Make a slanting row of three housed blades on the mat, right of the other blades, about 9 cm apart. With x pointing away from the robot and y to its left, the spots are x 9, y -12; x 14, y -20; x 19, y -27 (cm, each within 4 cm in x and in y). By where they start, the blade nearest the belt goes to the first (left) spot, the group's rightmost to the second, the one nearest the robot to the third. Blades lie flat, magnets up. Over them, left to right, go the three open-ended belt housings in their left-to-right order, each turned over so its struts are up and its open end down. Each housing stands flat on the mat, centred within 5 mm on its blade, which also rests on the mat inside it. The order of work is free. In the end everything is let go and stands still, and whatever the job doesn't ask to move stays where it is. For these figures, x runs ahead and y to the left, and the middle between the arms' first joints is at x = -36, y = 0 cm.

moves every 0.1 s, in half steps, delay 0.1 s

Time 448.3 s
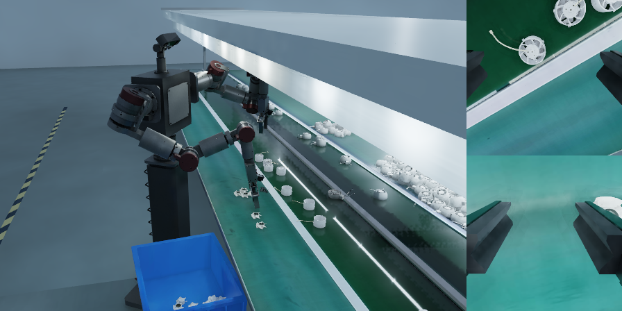C520 R528707675518598499507498400050e456641652 L545671824501600500466500406083e534625870

R482482696507496478500e463500592
R482484630505496485500e473498561
R490492555502496495500e487498524
R498500511
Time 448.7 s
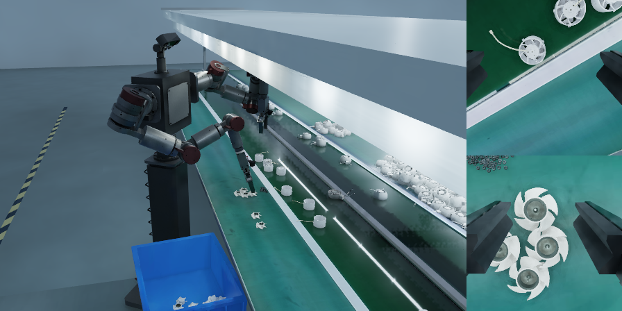C520 R525705708531595503508500400050e450642669 L545671824501600500466500406083e534625870

hold
hold
hold
R500504500
R503508501
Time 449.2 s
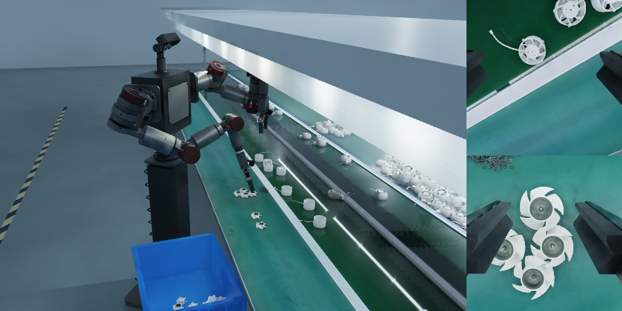C520 R525705709531595503509500400050e450642669 L545671824501600500466500406083e534625870

R503514501499498498500
R503522501499496498500
R501526502500496500500e505506483
R503522501500496500500e508504482
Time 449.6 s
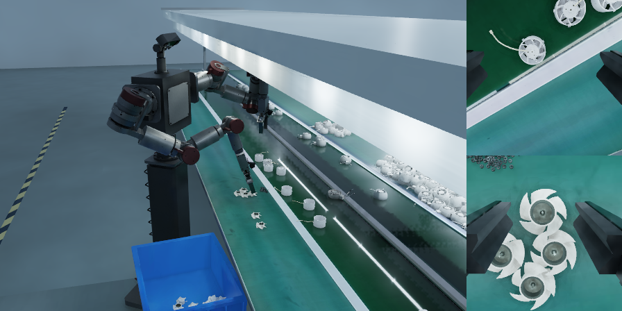C520 R525708709531595504511500401050e449643669 L545671824501600500466500406083e534625870

R505514496
R504510499
R503510501500498500500
R500506500500498500495
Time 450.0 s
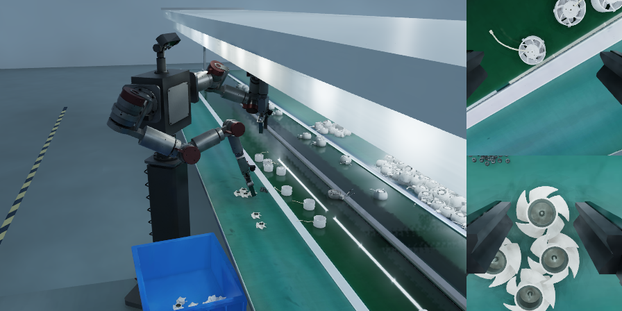C520 R526711709532595504512500401050e450643667 L545671824501600500466500406083e534625870

R498502501500500500495
R500500500500500500489
R500500500500500500489
R500500500500500500489
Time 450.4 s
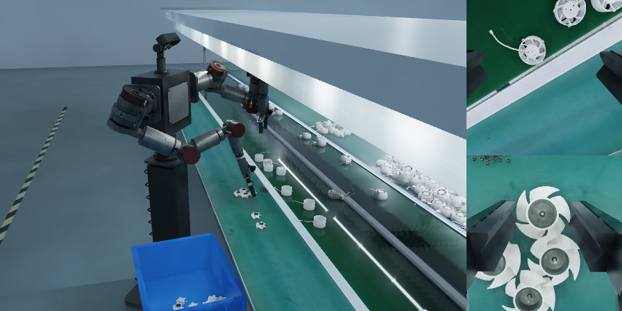C520 R526712709532595504513500401041e450643667 L545671824501600500466500406083e534625870

R500500500500500500489
R500500500500500500489
R500500500500500500489
R500500500500500500495
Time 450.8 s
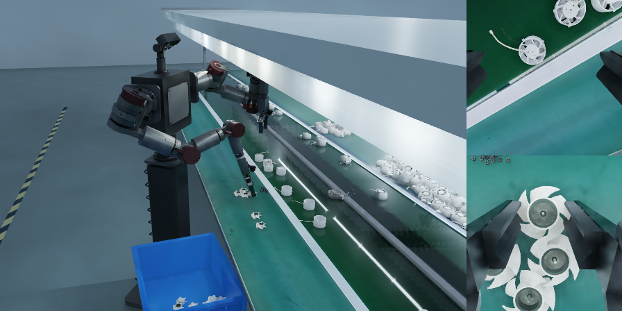C520 R526712709532595504513500401034e450643667 L545671824501600500466500406083e534625870

R499500498500500500495
R503498501500500500495
R507496502500500500505
R508490504
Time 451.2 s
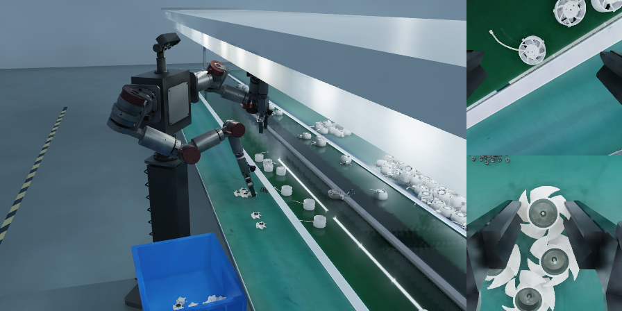C520 R526712709531595504513500401034e450643667 L545671824501600500466500406083e534625870

R510486503
R505482502e514488493
R501478502e514490493
R504476499
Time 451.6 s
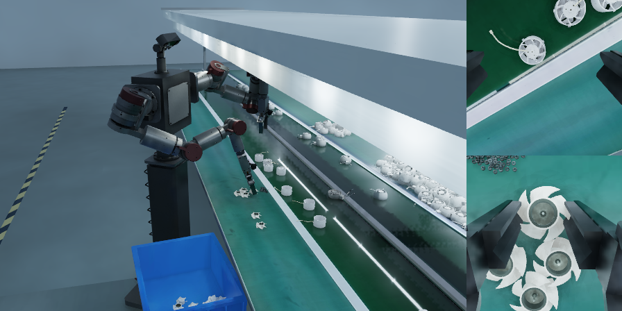C520 R527709710531595504513500401034e452641667 L545671824501600500466500406083e534625870

R502478499
R502484499
R500488500
R500494500
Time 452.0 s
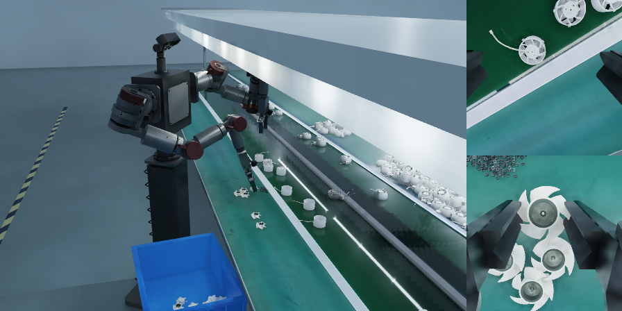C520 R527705710532595504513499401034e454640666 L545671824501600500466500406083e534625870

hold
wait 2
R503500486e502504487
R506504447504502501500e502520454
R503510403504504501500e498538413
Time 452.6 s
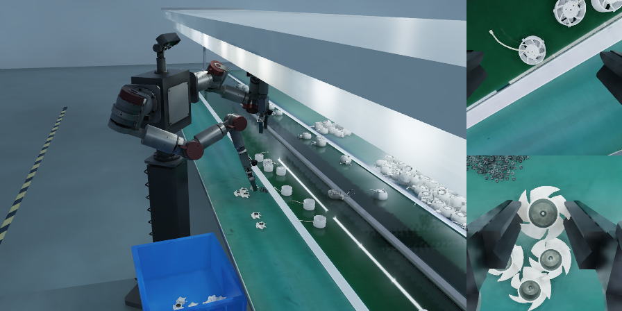C520 R528704708532595505513501401034e454641663 L545671824501600500466500406083e534625870

R489520370e489546387
R471526364e478546380
R459526381496498501500e470538394
R464520419494496502500e477522432
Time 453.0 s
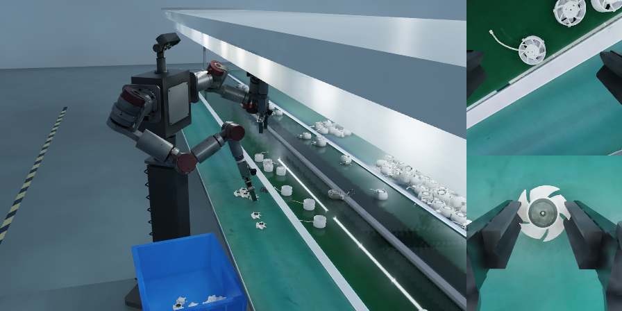C520 R524708680532595505513501401034e451649642 L545671824501600500466500406083e534625870

R484510463e490508472
R497504491
hold
hold
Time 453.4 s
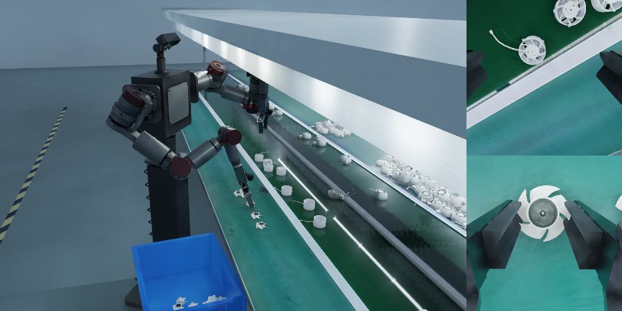C520 R522709676531595504514500401034e449651636 L545671824501600500466500406083e534625870

hold
R500502500
R500506500
R500510500
R500512500
R500510500
R500508500
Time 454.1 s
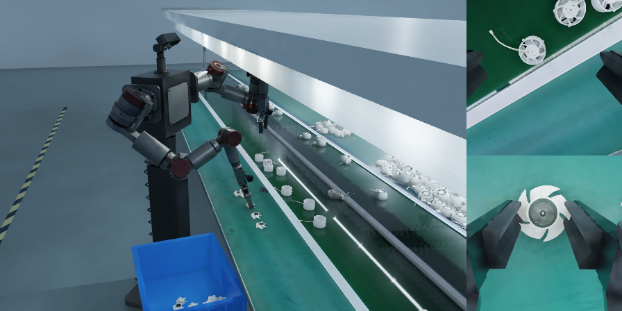C520 R521711676531595505514500401034e448652636 L545671824501600500466500406083e534625870

R500504500500500500518
R500502500500502500518
R500500500500500500512
hold
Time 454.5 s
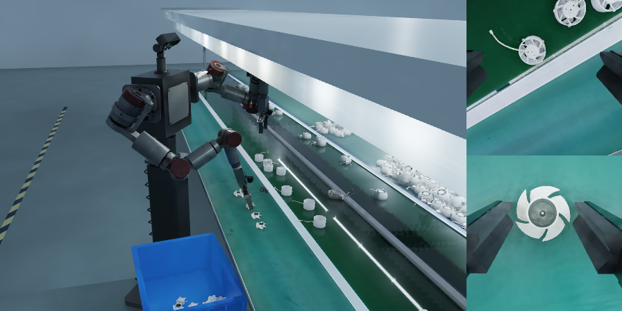C520 R522711676531595504514500401050e448652636 L545671824501600500466500406083e534625870

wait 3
R500496500
R500492500
R500484500500500500507
R500478500500500500507
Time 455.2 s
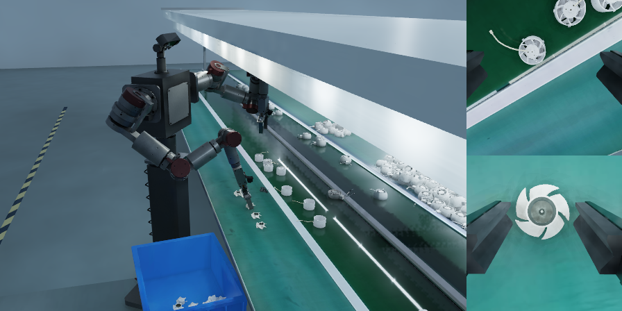C520 R521711676531595504514500401052e448652636 L545671824501600500466500406083e534625870

R503476501500500500517e505496513
R503476501500500500514e503496514
R499482503500502500514
R500488500500500500508
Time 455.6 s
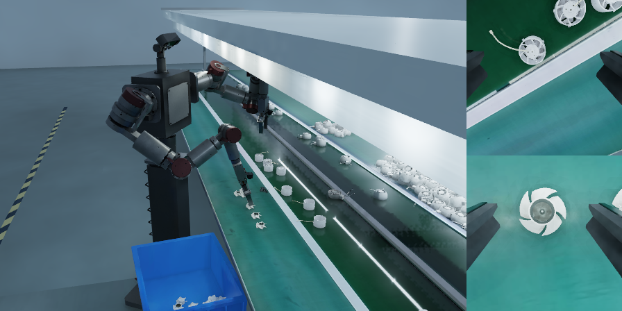C520 R521707676531595504514500401070e449651637 L545671824501600500466500406083e534625870

R500494500
hold
hold
hold
